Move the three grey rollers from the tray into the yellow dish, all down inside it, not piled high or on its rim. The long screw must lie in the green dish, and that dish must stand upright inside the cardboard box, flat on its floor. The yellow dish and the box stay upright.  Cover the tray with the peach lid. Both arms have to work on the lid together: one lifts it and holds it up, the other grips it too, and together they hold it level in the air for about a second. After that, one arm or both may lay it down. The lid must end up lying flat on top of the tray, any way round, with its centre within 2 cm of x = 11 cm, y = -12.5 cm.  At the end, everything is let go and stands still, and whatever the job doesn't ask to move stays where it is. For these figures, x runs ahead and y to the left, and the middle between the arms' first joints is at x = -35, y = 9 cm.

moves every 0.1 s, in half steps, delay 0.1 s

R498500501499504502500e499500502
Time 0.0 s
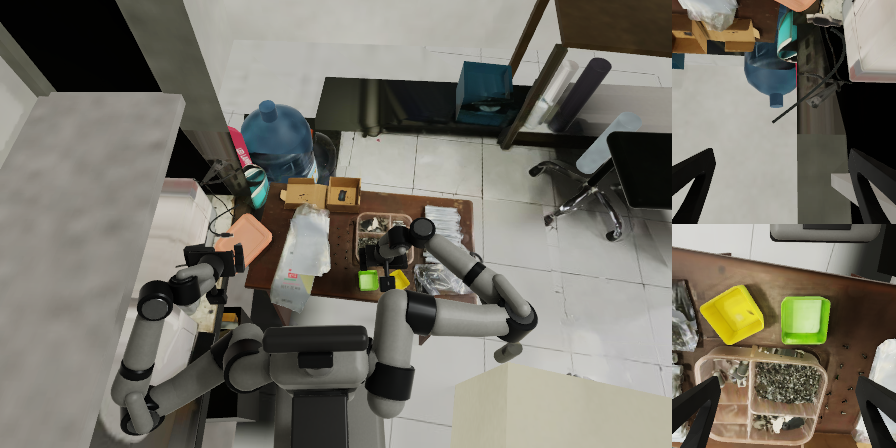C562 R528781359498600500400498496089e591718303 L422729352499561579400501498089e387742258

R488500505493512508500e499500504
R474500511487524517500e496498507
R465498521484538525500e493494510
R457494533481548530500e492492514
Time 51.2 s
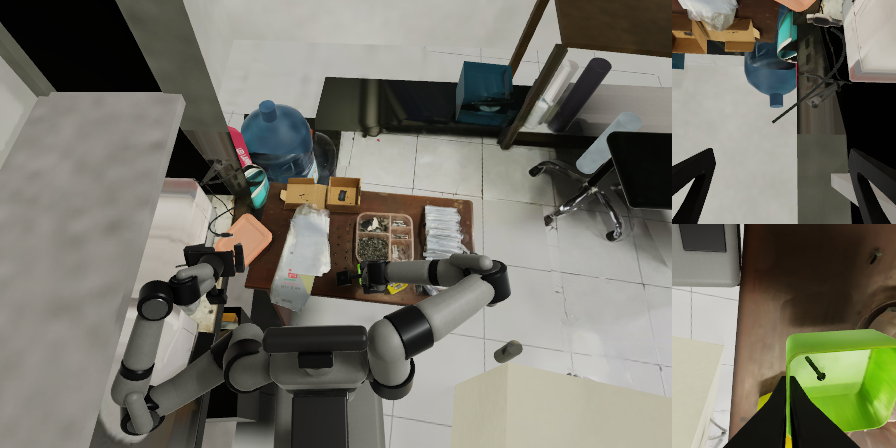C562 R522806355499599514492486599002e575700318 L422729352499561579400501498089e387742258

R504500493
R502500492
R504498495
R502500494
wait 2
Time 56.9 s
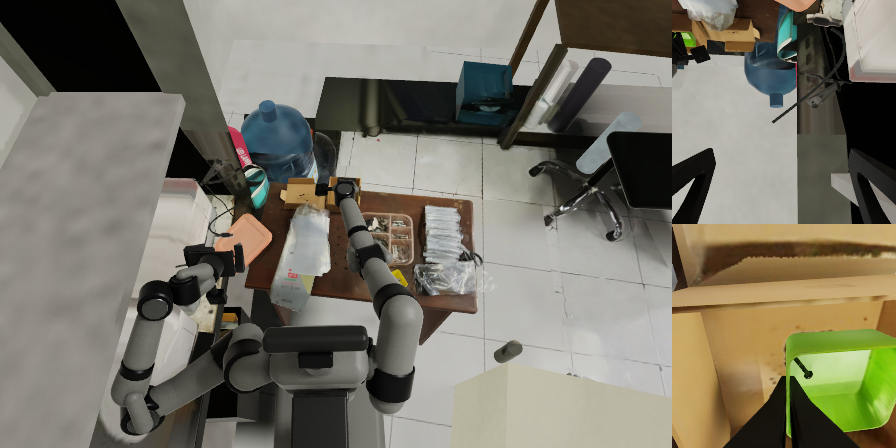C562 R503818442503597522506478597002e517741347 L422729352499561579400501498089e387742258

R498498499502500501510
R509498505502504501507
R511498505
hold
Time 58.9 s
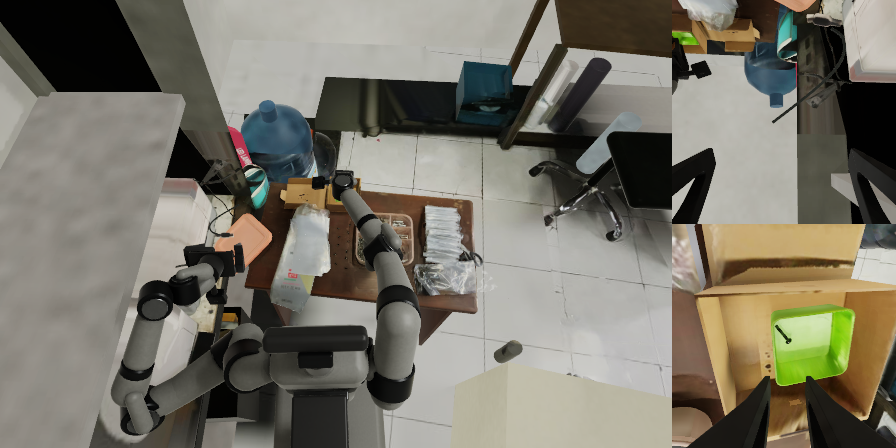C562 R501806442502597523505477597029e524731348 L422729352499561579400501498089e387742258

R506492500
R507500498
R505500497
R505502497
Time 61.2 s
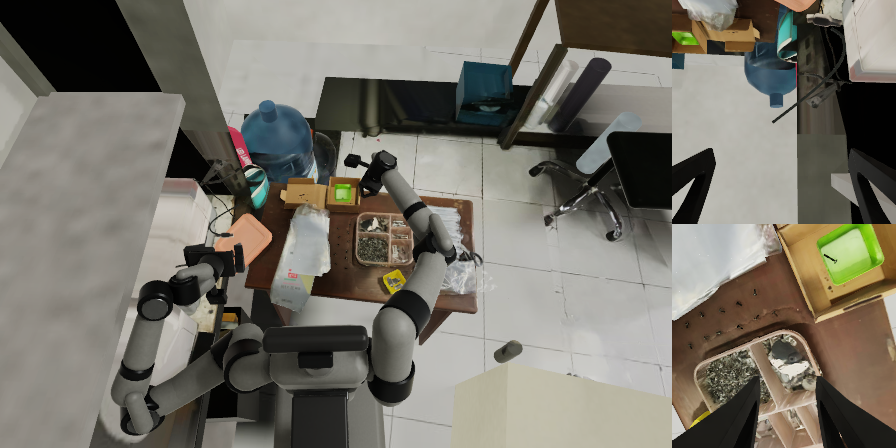C562 R519778424471596497545516588036e553718343 L422729352499561579400501498089e387742258

hold
hold
hold
R503504497498502501500e504502499
R508514488493506508500e509508497
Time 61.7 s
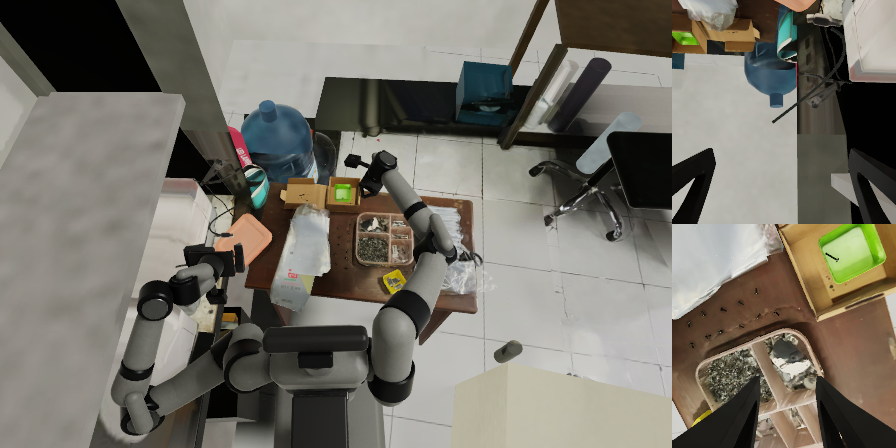C562 R518778423471596497545517588036e554718342 L422729352499561579400501498089e387742258

R515528477487512517500e519518491
R529544467481520523500e529528486
R536556456474528530500e535536481
R541560447468532537500e541540474
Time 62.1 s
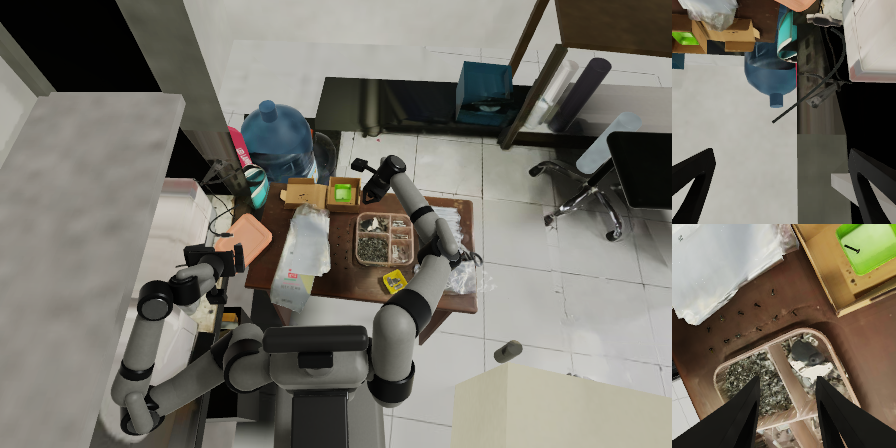C562 R520783418458590490549532581036e558721340 L422729352499561579400501498089e387742258

R545560445467536540500e543544469
R549554441467540542500e546546464
R553550439464542544500e548546458
R559544442466544544500e547544453
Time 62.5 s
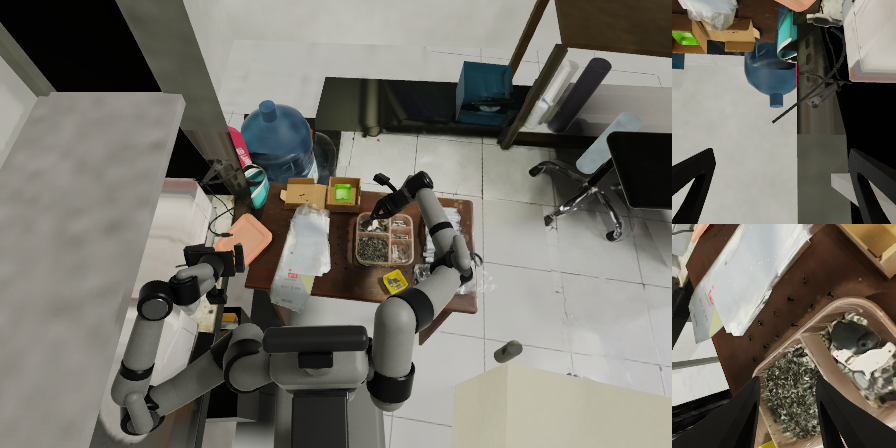C562 R527792407429569485551564557036e566729334 L422729352499561579400501498089e387742258

R561532447467546547500e546540449
R569524449470546545500e545536446
R574516455473546542500e542532443
R576508460478544539500e540528443
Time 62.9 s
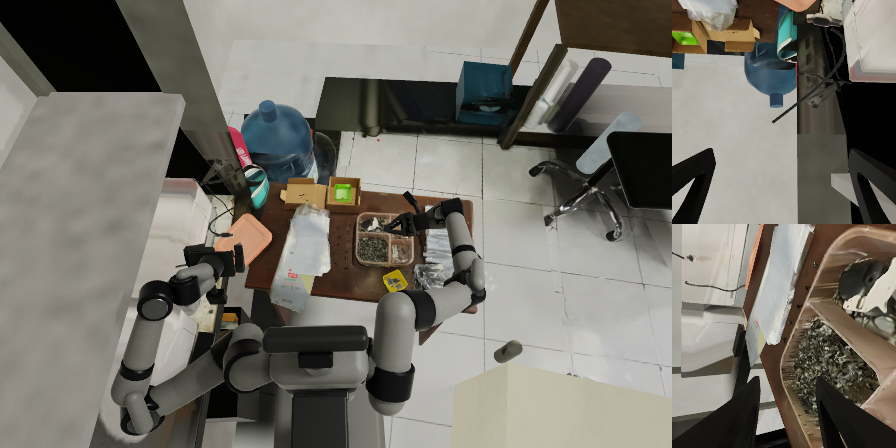C562 R538796397408538499537589527036e575737324 L422729352499561579400501498089e387742258

R579502465481542536500e535522446
R582498468482540532500e532516449
R579494473485538529500e526510453
R571490477491532524500e523506459
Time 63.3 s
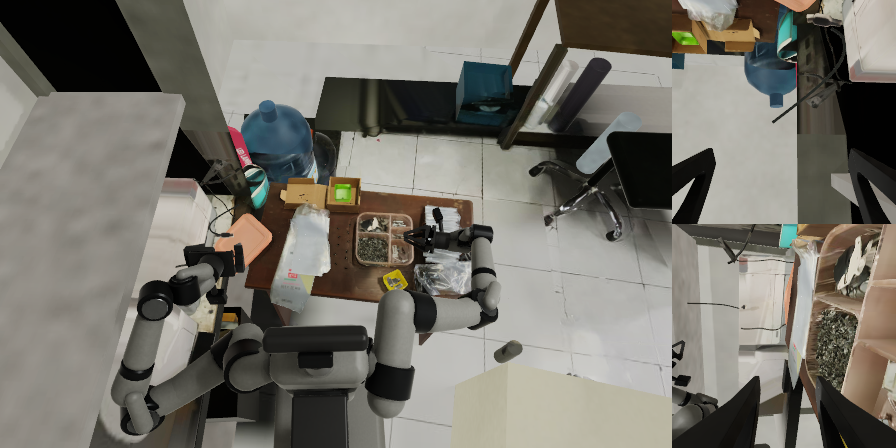C562 R552794391404513523515599507036e582741314 L422729352499561579400501498089e387742258

R564492479492526519500e518504466
R555492485494522515500e514502473
R541492489495516511500e510500480
R527496493496510505500e506500487
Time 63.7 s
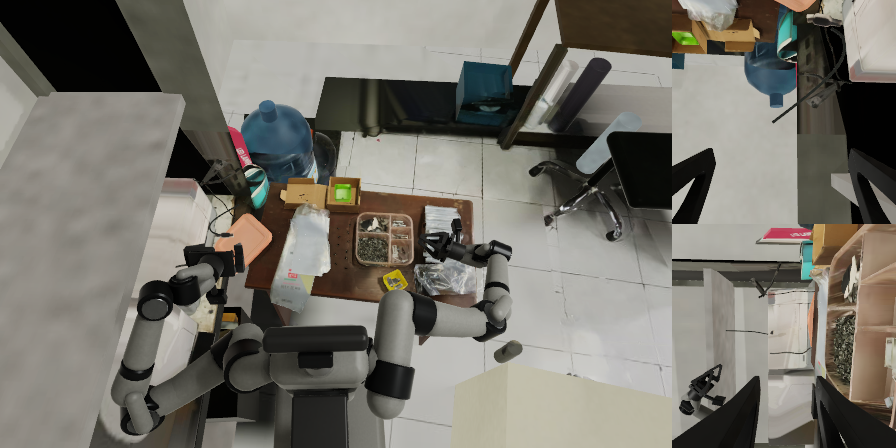C562 R563791388408501539502600501036e585742308 L422729352499561579400501498089e387742258

R516498496e504500495
R507502498
R504504499
R504502501
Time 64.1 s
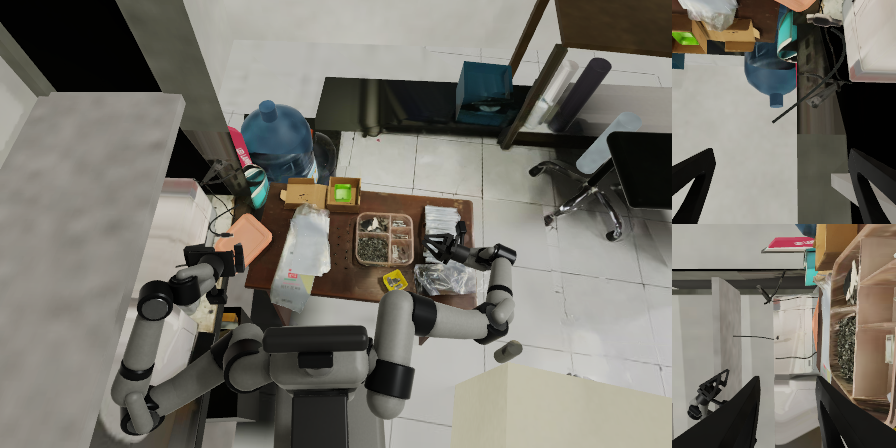C562 R565791387409500542500600500036e586742307 L422729352499561579400501498089e387742258

R504502501
R504502501
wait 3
L499506504e500500500
L494520515495496496500e497500503
L485544529488494492500e494500507
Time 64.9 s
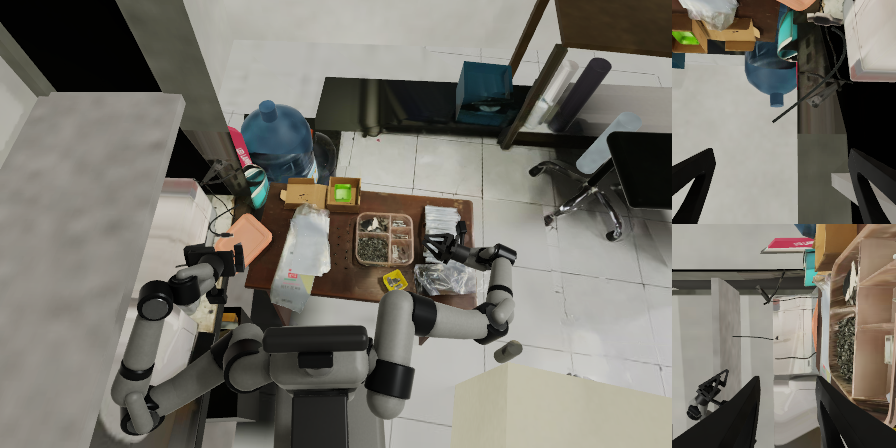C562 R565791388409500542500600500036e586742307 L422730353500562578400502498089e387742258

L480568540484492489500e494500507
L481590544483490489500e494500507
L483610545479488487500e491502508
L486624540478490489500e491502510
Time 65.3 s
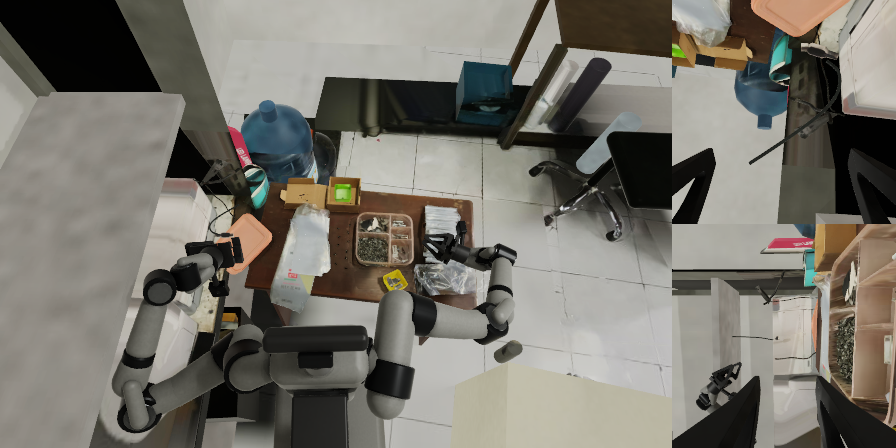C562 R565791388409500542500600500036e586742307 L417744361499570571401509490089e386742259

L492634533478492491500e491504510
L500642521479494492500e493504508
L505640510481494494500e494506505
L511636497483496495500e494508505
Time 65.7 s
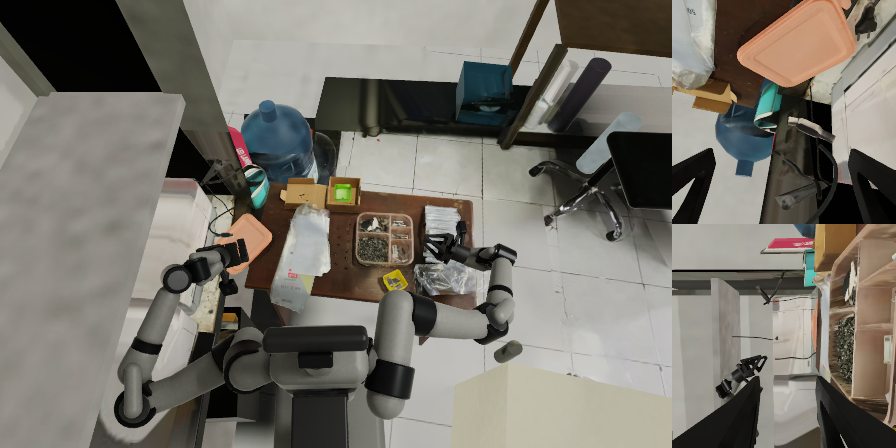C562 R565791388409500542500600500036e586742307 L415772368500580560403514481089e384743261

L518624489485500495500e497506503
L522608483488502497500e498506501
L523588480490502497500e498504501
L520562481494502498500e498504499
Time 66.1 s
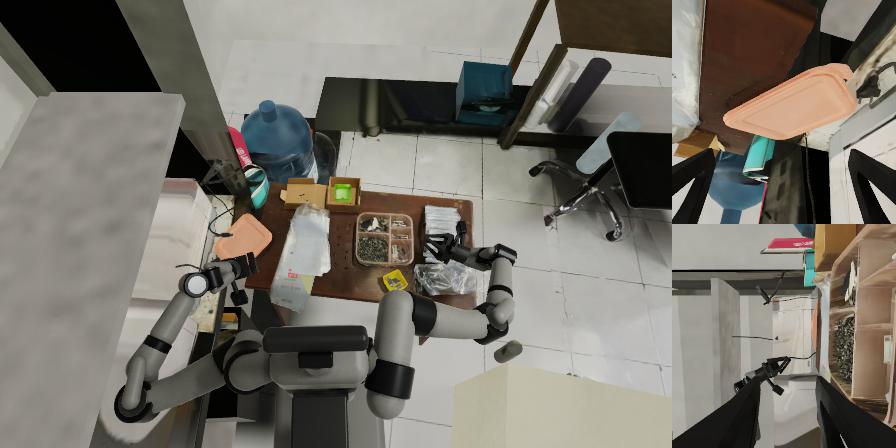C562 R565791388409500542500600500036e586742307 L418797366502586551403515479089e383745262

L512536489e500502500
L507516496e499500502
L504504499
L504502499
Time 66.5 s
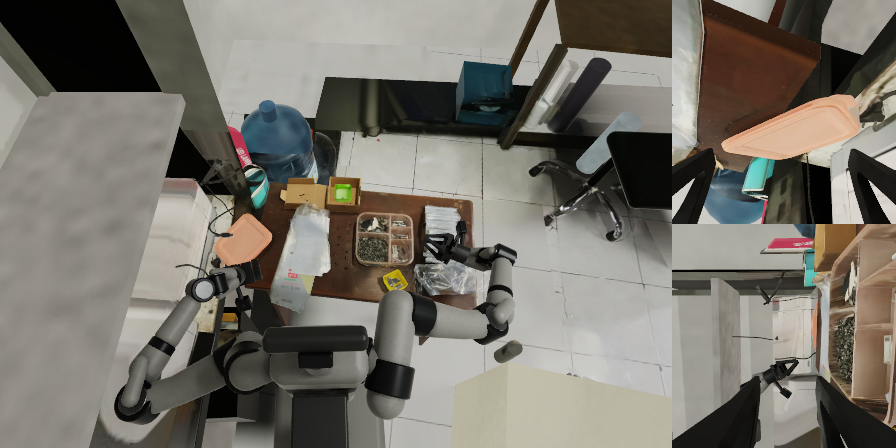C562 R565791388409500542500600500036e586742307 L419803364502587550403515479089e383746262

hold
L502502499
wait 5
L500502500500496494500e503504497
L495510503500484473500e511518483
L486518506503468449500e523536465
L470520516510450430500e540552449
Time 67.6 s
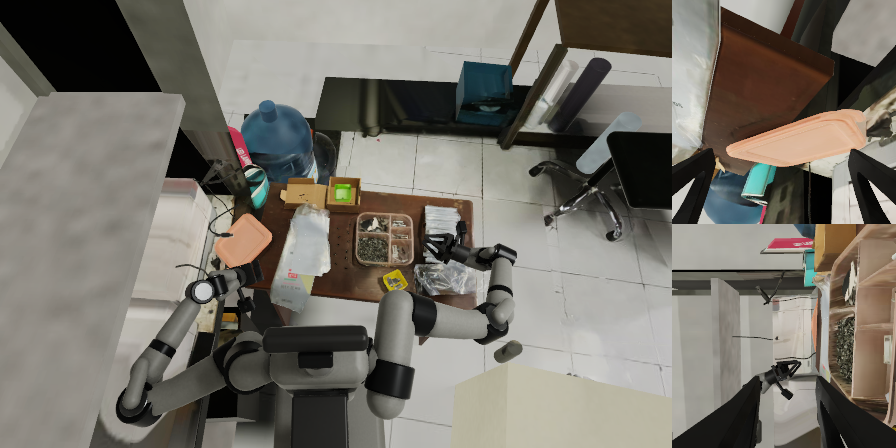C562 R565791388409500542500600500036e586742307 L421806363511586550407527473089e385748260

L462520522515440419500e554566445
L456524521520432412500e568574447
L448526522526426412500e581576453
L447532518529426417500e586574463
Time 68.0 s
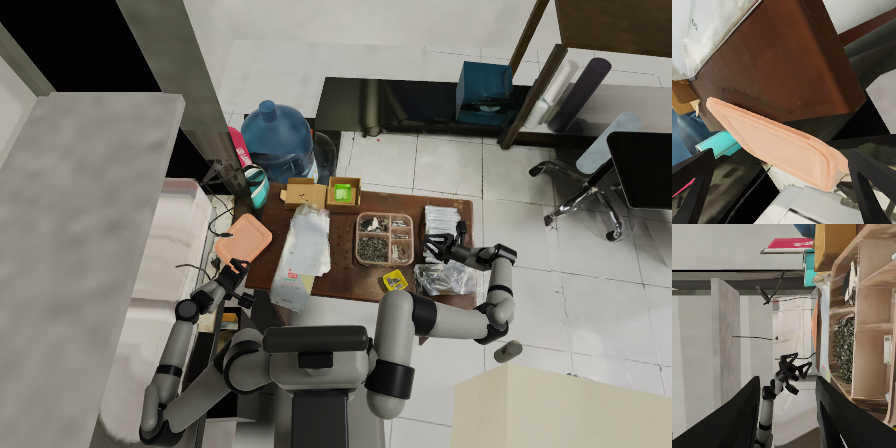C562 R565791388409500542500600500036e586742307 L415812367532566568456574449089e396760250

L452538509528428425500e586568475
L461538505524438438500e579556486
L472532502517452455500e564542496
L480516505512470474500e539526501
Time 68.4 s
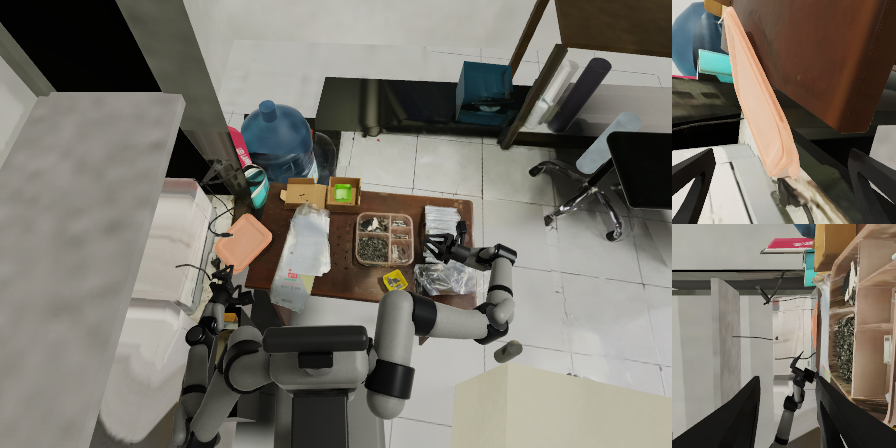C562 R566791388409500542500600500036e586742307 L408821367521539589519588457089e411772244

L488500507507486490500e518512503
L490494507503494497500
L492494506
L494496505
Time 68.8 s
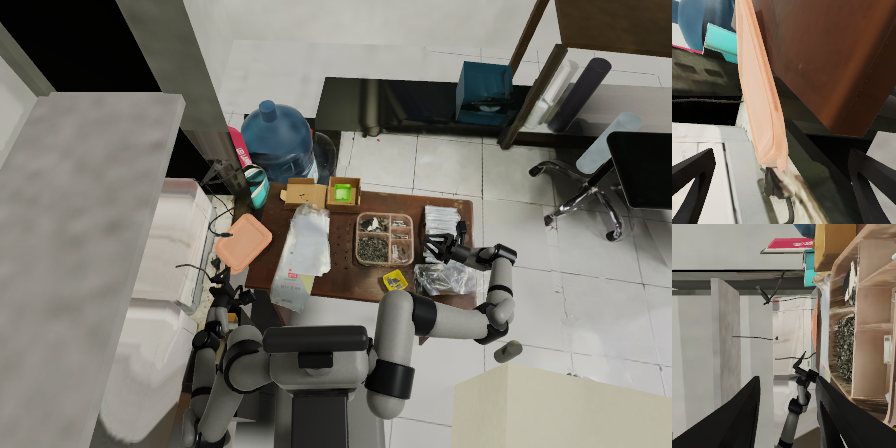C562 R566791388409500542500600500036e586742307 L406823367516535592529588462089e415775244

L494496505
L494496505
L497498503
hold
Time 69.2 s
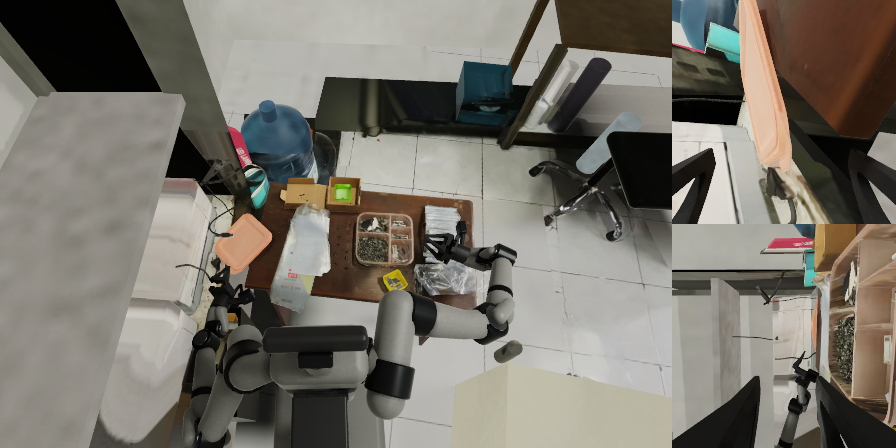C562 R566791388409500542500600500036e586742307 L406822368515534593530588462089e415775244

hold
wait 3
L499504510501502498460
L499508518501502498460
L503508524502504501460
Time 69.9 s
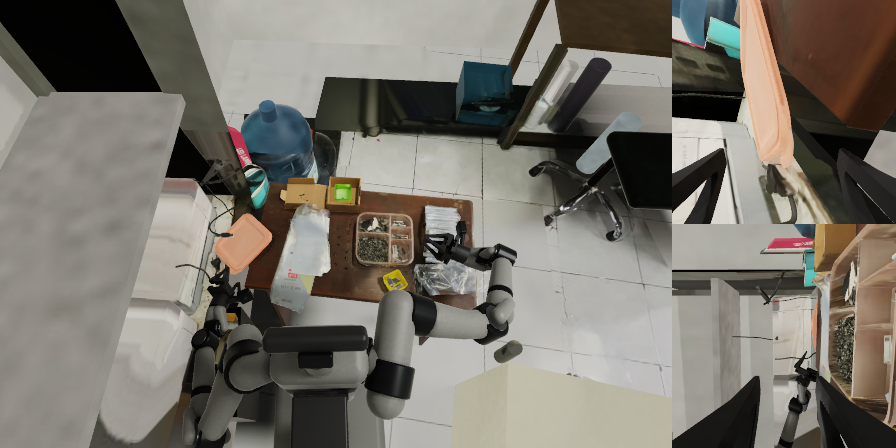C562 R566791388409500542500600500036e586742307 L404823369514535593531587463064e415776245

L507504525502504501480
L503508524502504501500
L503508524e501512525
L506508523e503512526
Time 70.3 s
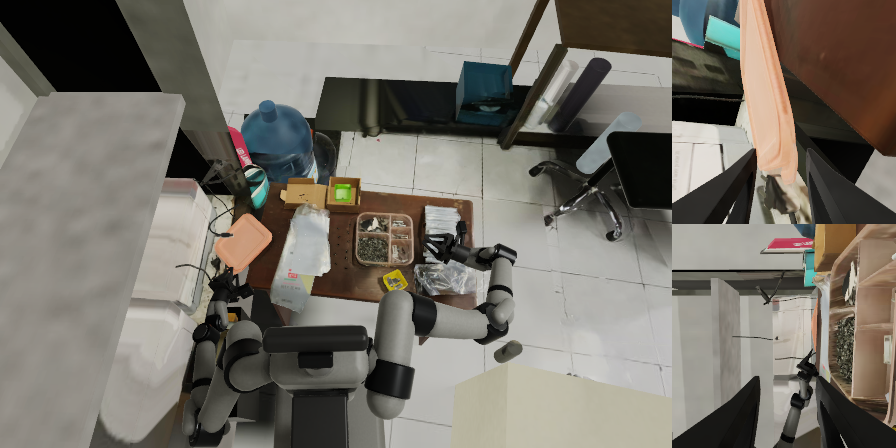C562 R566791388409500542500600500036e586742307 L404824374516533593532587463033e414777250

L507506525502504501500
L506506514
L503502505
L504500499501504502467
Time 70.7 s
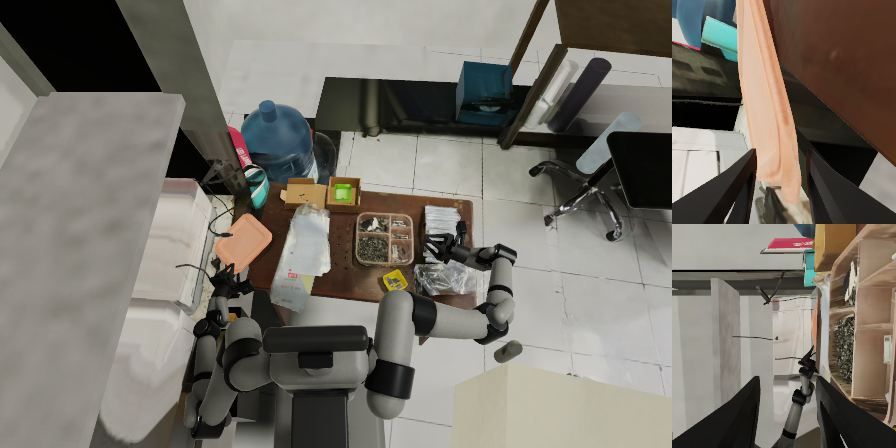C562 R566791388409500542500600500036e586742307 L405826377517533593532587464033e414779254

L505500497501504502467
L504500499499502502482
L507510496496502501489
L509514492496504501489
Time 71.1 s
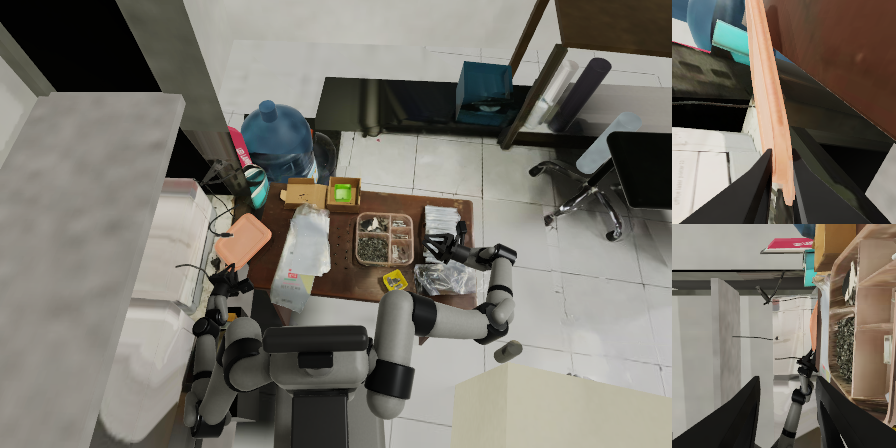C562 R566791388409500542500600500036e586742307 L404824378517530594532589466012e413779255

L509514492496504501489
L509500492504504507490
L509488490514504515490
L511476491520504516490
L510468495523504515490
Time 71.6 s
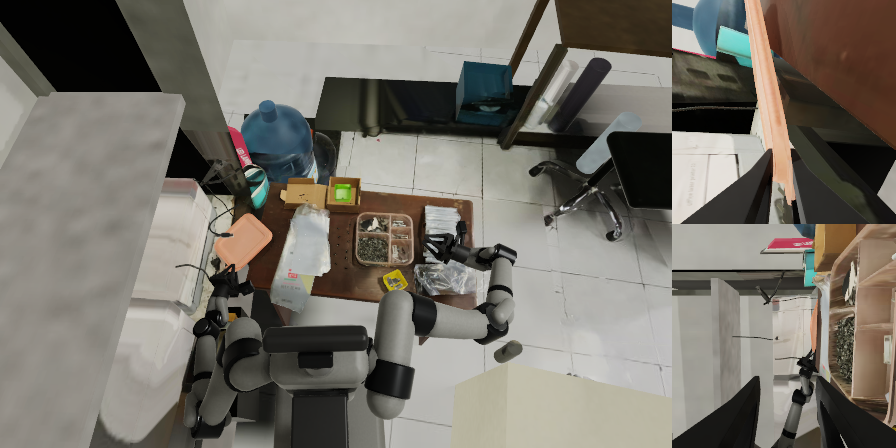C562 R566791388409500542500600500036e586742307 L404823377516527595524592470011e414779254

L509460498525506516490
L508458500527506516491e523512500
L507458498527504516492e531516501
L502456501527502514493
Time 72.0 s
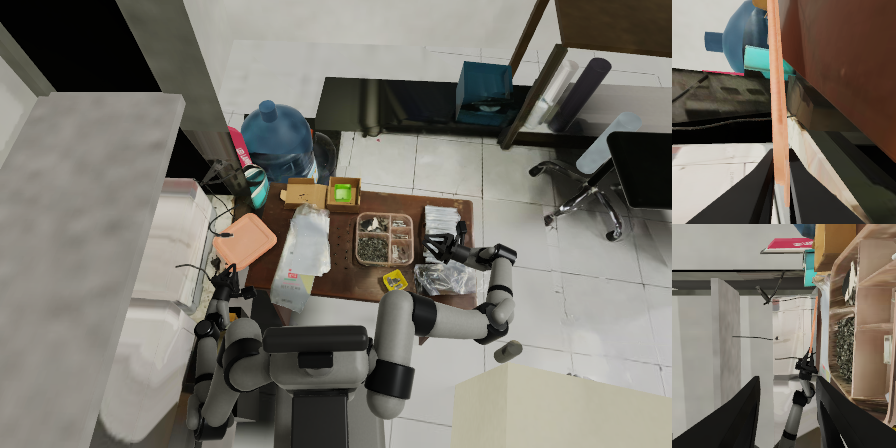C562 R566791388409500542500600500036e586742307 L406818376517515597511598483008e416779253

L499452502527502514493
L501450502529504515493e522514509
L505440506521502508494e535516502
L508430509512498501494
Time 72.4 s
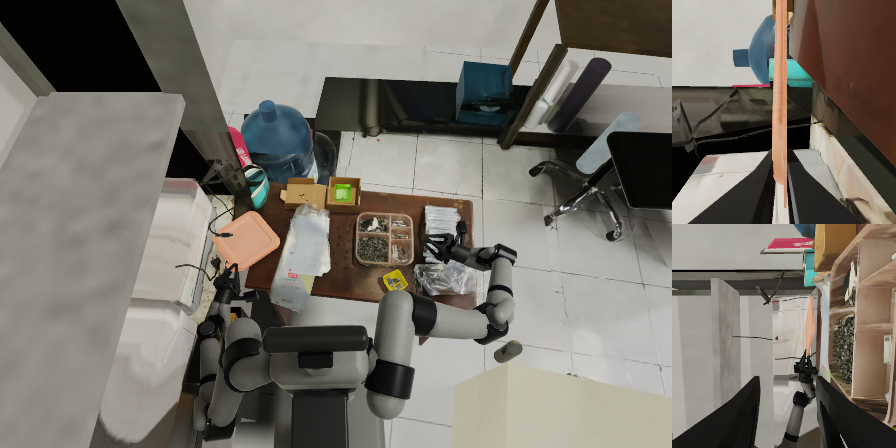C562 R566791388409500542500600500036e586742307 L409813375520504598500600496007e420781253

L512422508509498498494
L512432501507498498494
L502456499507498498494e527508493
L496474501507498498494e522508502
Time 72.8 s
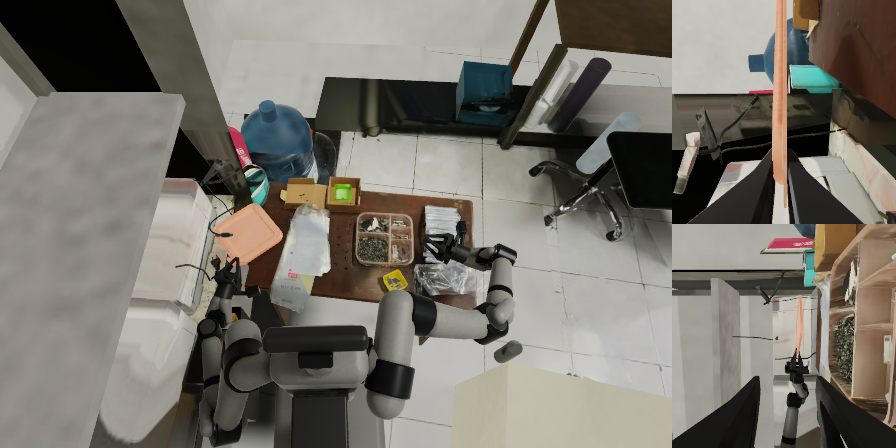C562 R566791388409500542500600500036e586742307 L412802376520502598500600498007e424782251

L495482503507498498494
L493482504506498500494
L493482504506498500494
L493482504506498500493
L494484505
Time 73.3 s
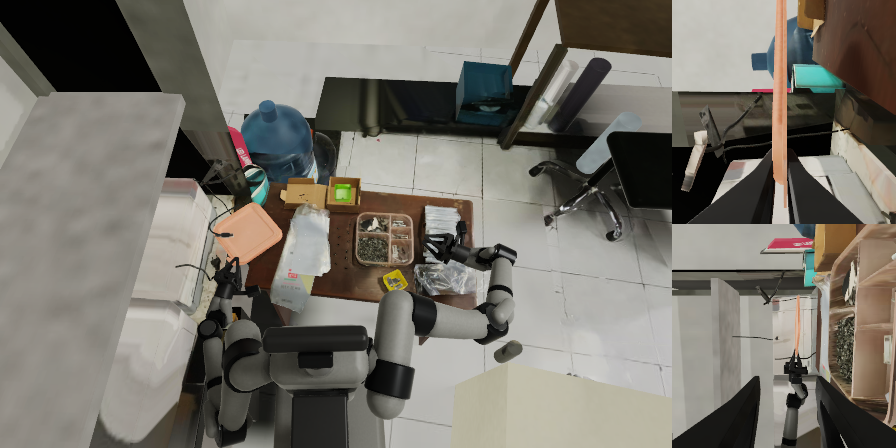C562 R566791388409500542500600500036e586742307 L412802376519501598501600499007e427783251

L497486503
L498492501
L498496499
hold
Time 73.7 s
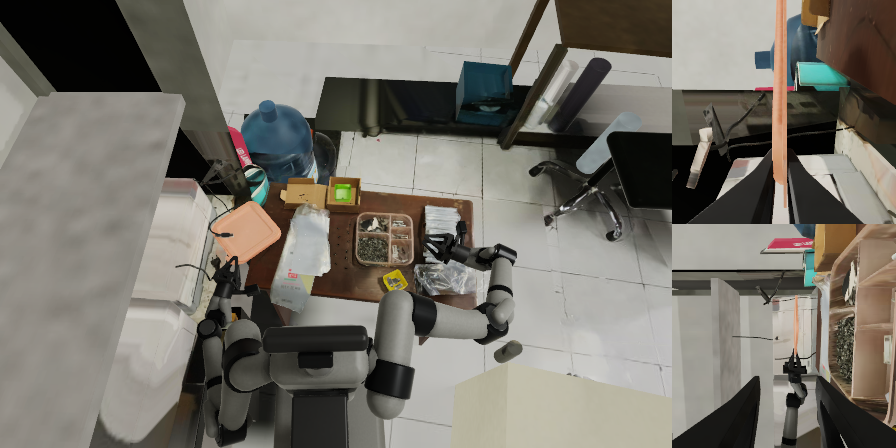C562 R566791388409500542500600500036e586742307 L411800376519500598500600500007e427783251

hold
hold
L505498506e497500503
L516498515501504498494e495502511
L537496532504506495494e491506522
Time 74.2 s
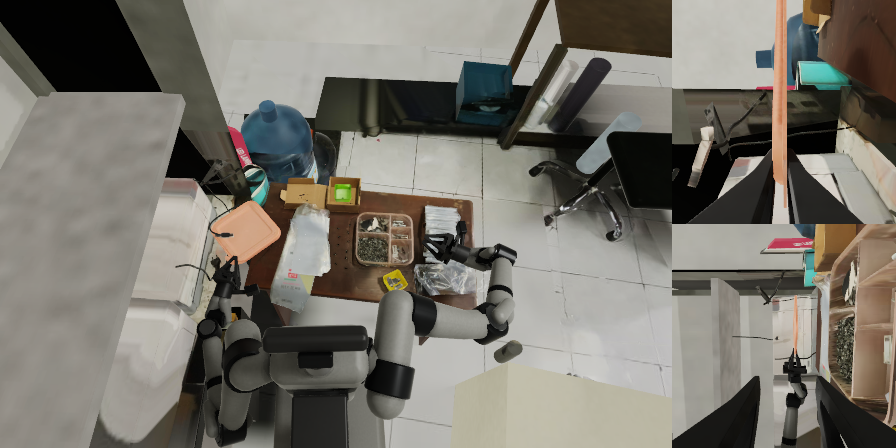C562 R566791388409500542500600500036e586742307 L412800377519499598501600501007e426784253

L557496548503510490494e490508535
L572496559503512490494e487508544
L587494565502514492494e485508552
L607488569502516492494e483506559
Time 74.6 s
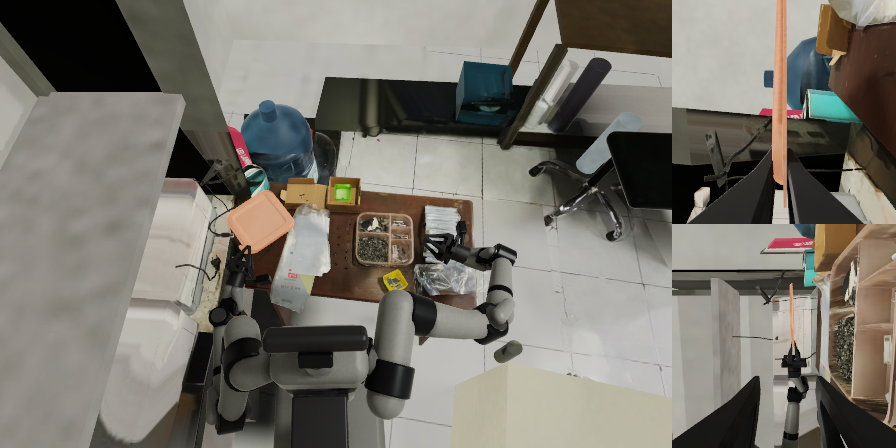C562 R566791388409500542500600500036e586742307 L425798386525494597509599504007e425785259

L621484565502520494494e481502563
L635480558501522496494e480500569
L644478549501524498494e479494571
L651478532502528501494e481490572
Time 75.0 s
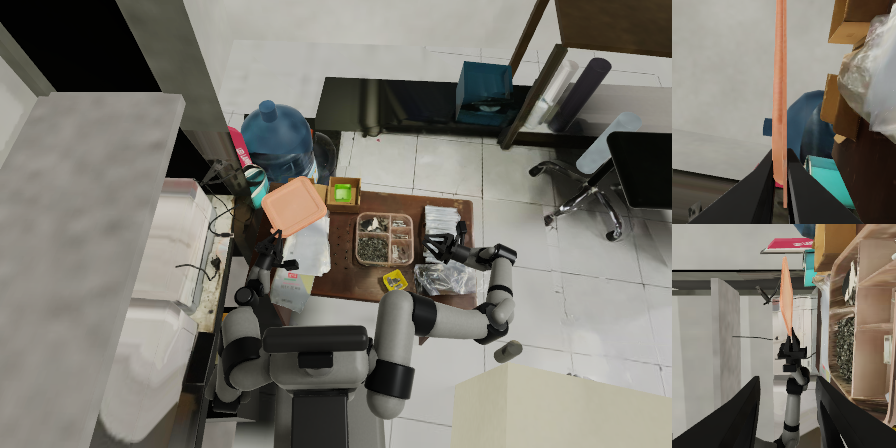C562 R566791388409500542500600500036e586742307 L452794399538490592517598504007e422785272

L651480517501528504494e481486572
L650482500500528508493e480482567
L644486484501528511494e481478563
L630494469502526513494e483476559
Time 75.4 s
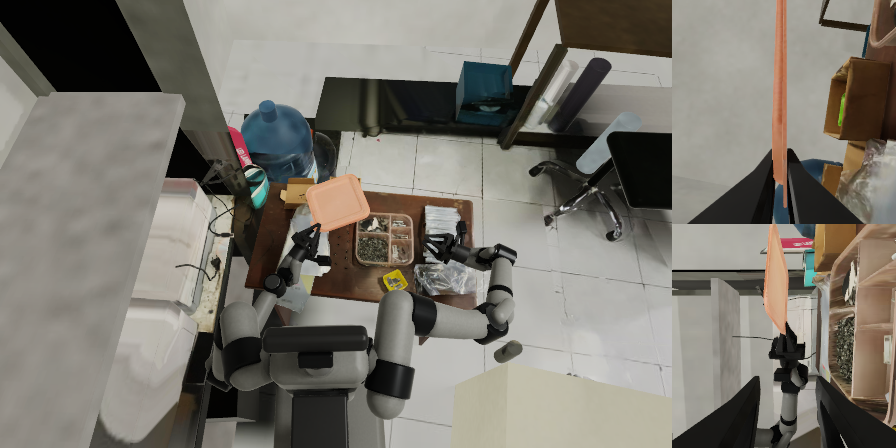C562 R566791388409500542500600500036e586742307 L485789400557489582517599501007e419783285

L614502459502524515494e482474553
L600508452501524517494e485474545
L579512452501520517494e486474540
L562516453502516515494e488476534
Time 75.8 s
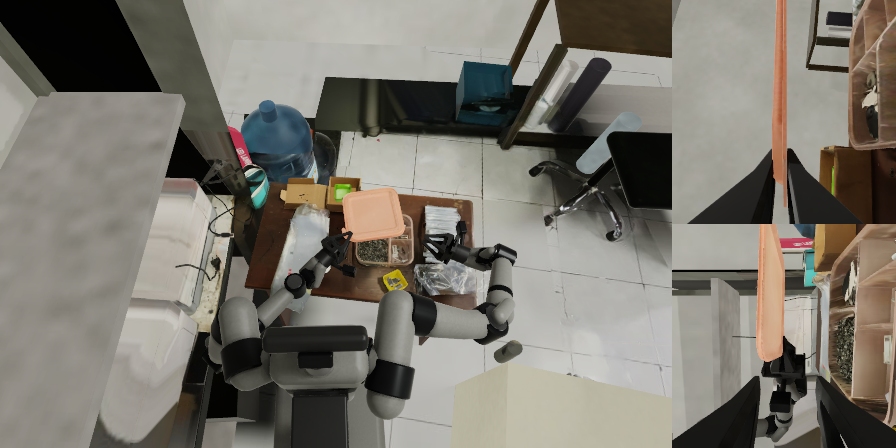C562 R566791388409500542500600500036e586742307 L509788391571493570509600500007e416778295

L548520458502514513494e490480526
L530518469502510513494e492484519
L513512483502506509494e493490510
L502510492e497496503
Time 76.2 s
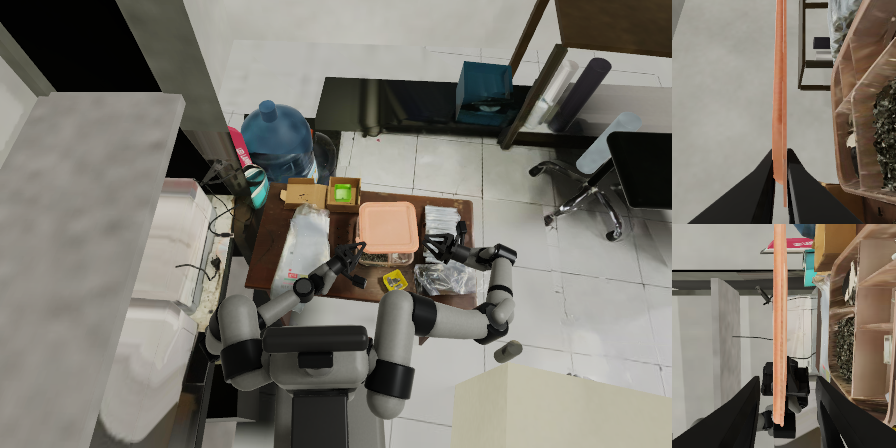C562 R566791388409500542500600500036e586742307 L518789383577498563503600500007e415775300

L499510496
L499512496
L499512496
L499512496
L499512496
L501508496
L501506498
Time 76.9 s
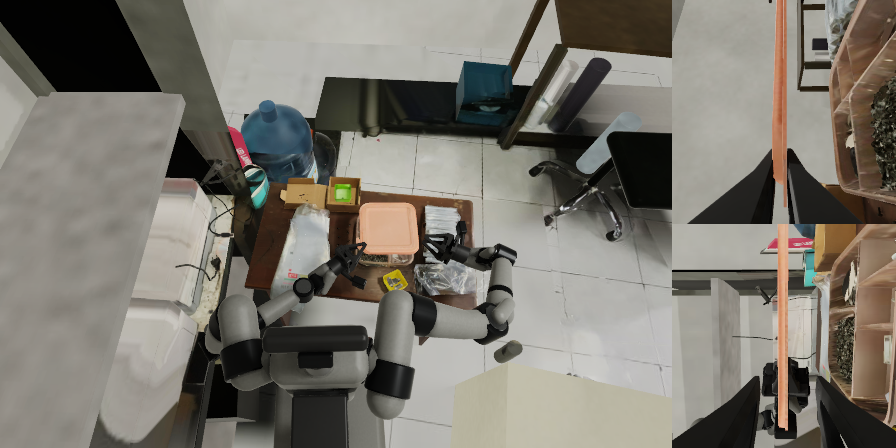C562 R566791388409500542500600500036e586742307 L518790383578499563501600501007e414774301

hold
hold
hold
hold
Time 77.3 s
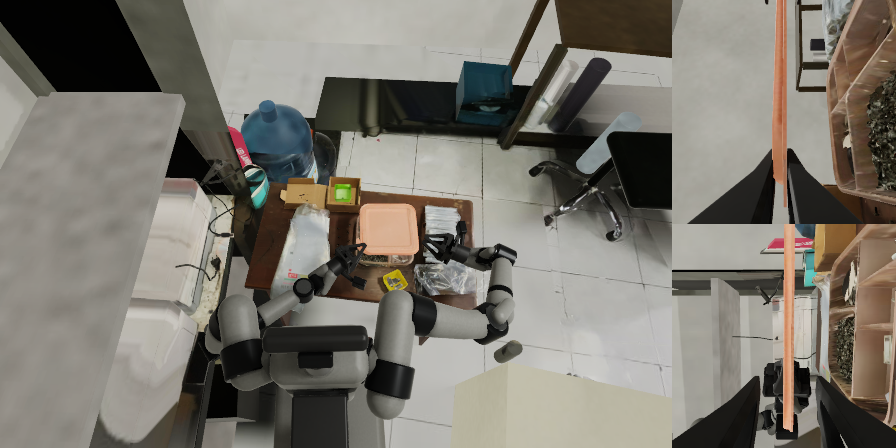C562 R566791388409500542500600500036e586742307 L518791383578499563501600500007e414774301

R493500504
R485500508
R483498508
R483498508
R483498508
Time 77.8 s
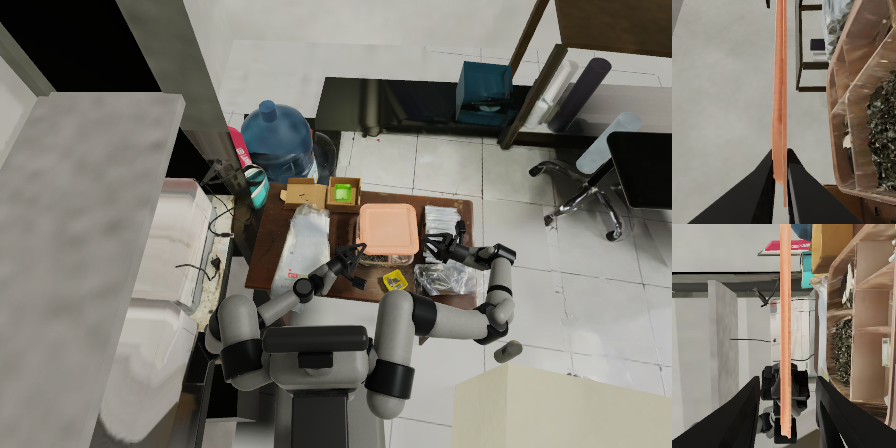C562 R564791388410502543501600499036e586742306 L518791383578499563501600500007e414774301

R483498509
R483496508
R485496508
R487496509
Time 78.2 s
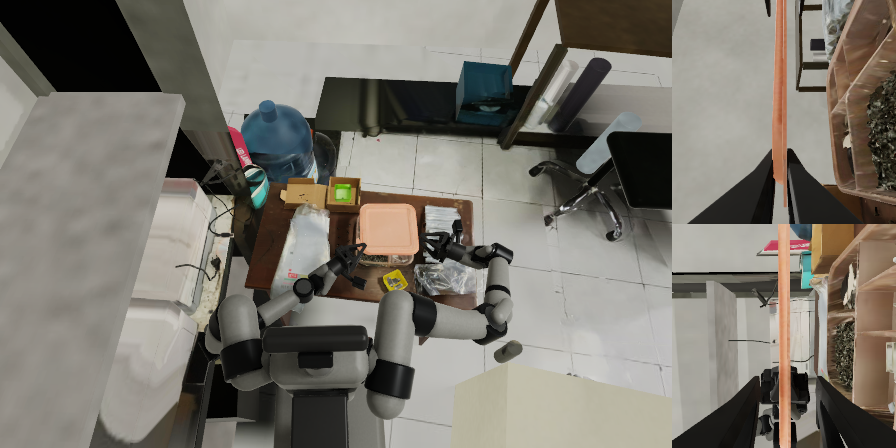C562 R562791390410502543502600499036e585743307 L518791383578499563501600500007e414774301

R487498509
R486496506
R488496507
R488494507
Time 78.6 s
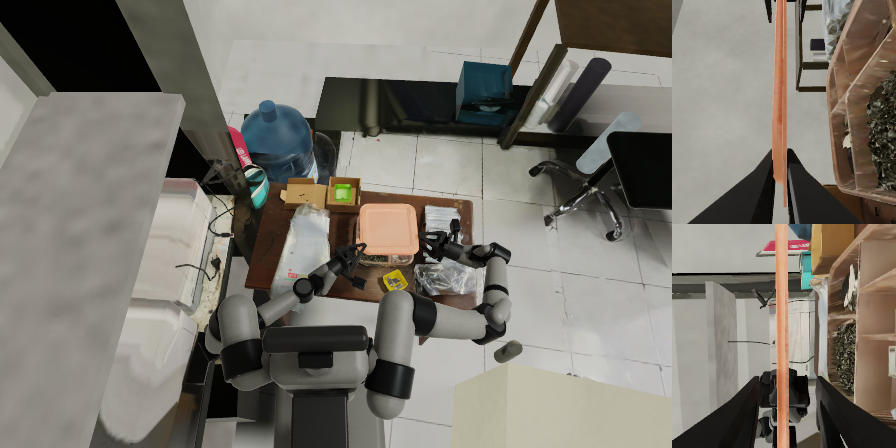C562 R560792390410502543501600499036e585744307 L518791383578499563501600500007e414774301

R490498507
R488496507
R486496506
R488494507
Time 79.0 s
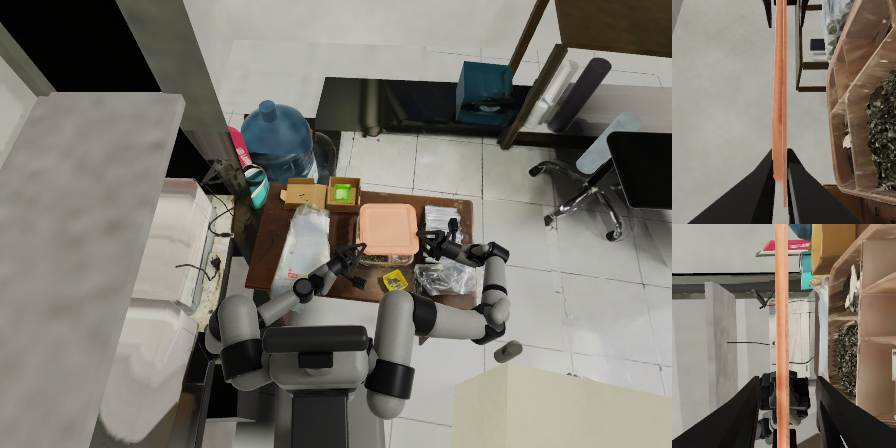C562 R559791391410502543501600499036e585744307 L518791383578499563501600500007e414774301

R488498507
R488498507
R488496507
R493496504
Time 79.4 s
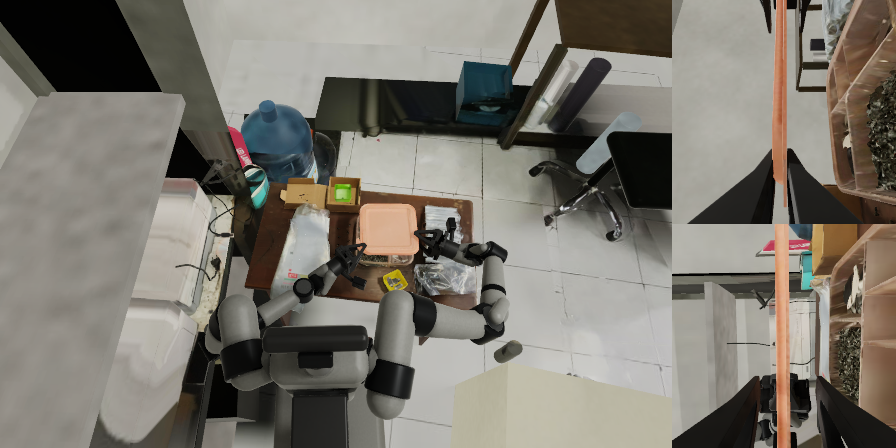C562 R558792392410502543501600499036e585745307 L518791383578499563501600500007e414774301

R493496502
R495496503502500501464
R495496503502500501464
R498500501502500501479e501492504
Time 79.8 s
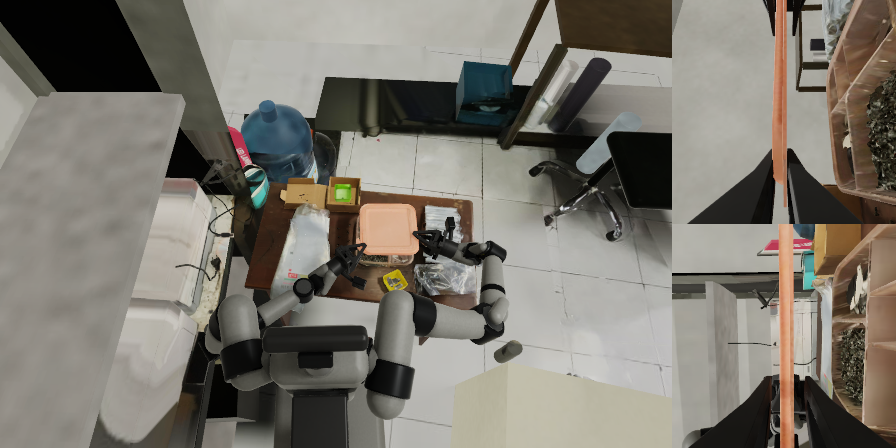C562 R557791392410501543501600499014e584745307 L518791383578499563501600500007e414774301

R500500500500500500494e501492504
R500498500500498500494
R502498501500500500494
hold
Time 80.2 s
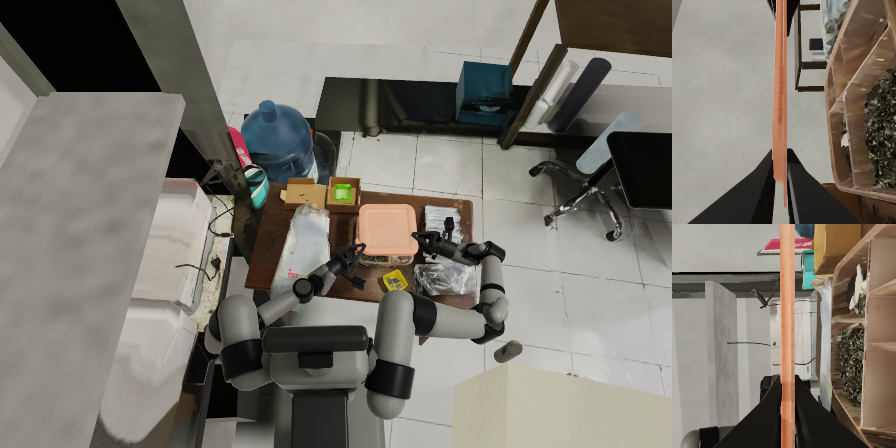C562 R556792392409501542501600499007e584744307 L518791382578500563500600500007e414774301

hold
hold
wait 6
R500498500500500500530
R500500500500500500530
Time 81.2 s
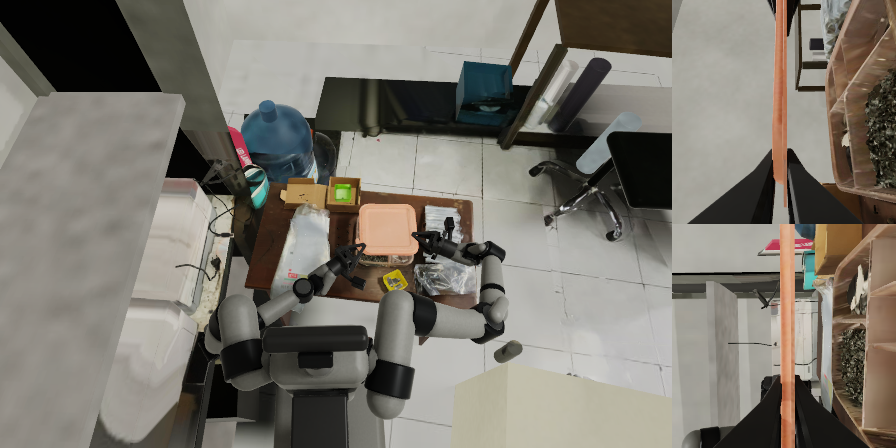C562 R556791392410500543500600499010e584744307 L518791383578499563501600500007e414774301

R500502500500500500522
hold
hold
hold
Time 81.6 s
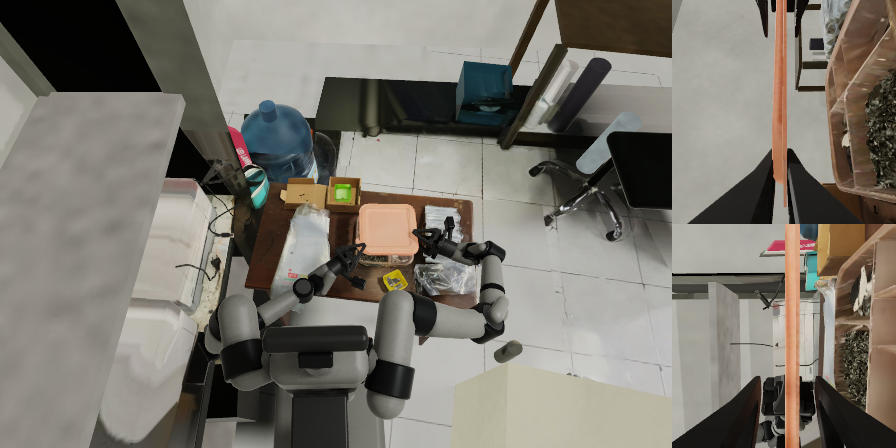C562 R556791392410500543500600500035e584744307 L518791383578499563501600500007e414774301

hold
R510502495
R520502489
R526498489
R533498489
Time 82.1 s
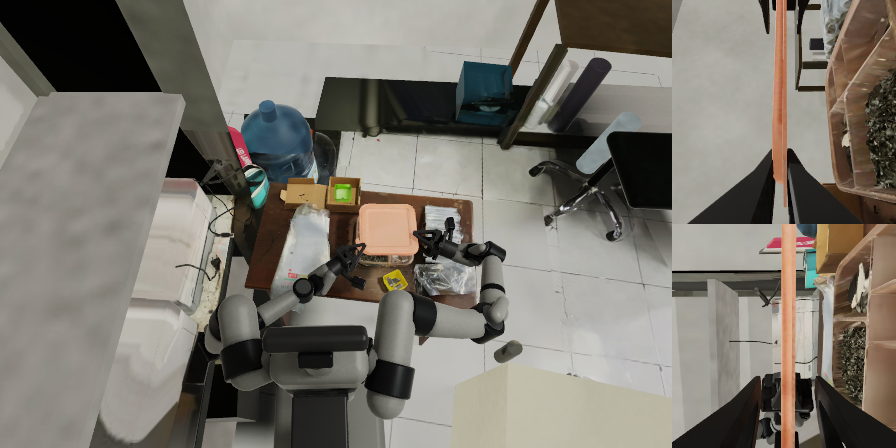C562 R557792391409500542500600500035e585744307 L518791383578499563501600500007e414774300

R533498487 L501510498e509514482
R531494488 L501520498497500503494e513518479
R530494490 L499530498
R530494490 L499528498497500503493
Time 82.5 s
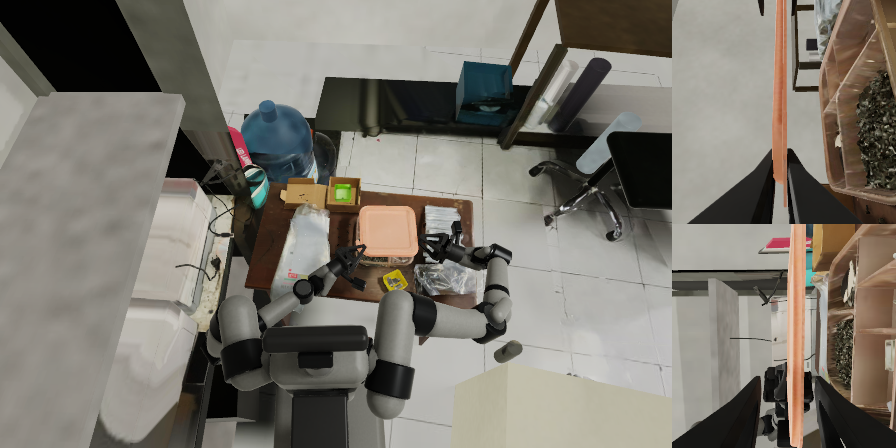C562 R563792389409500542500600500035e585743307 L518794382578501563499600499007e416776299

R521494494 L497526503
R509494498 L497524503499500502494
R504494501 L498524501497500503494
R502494501 L498524501e513514483
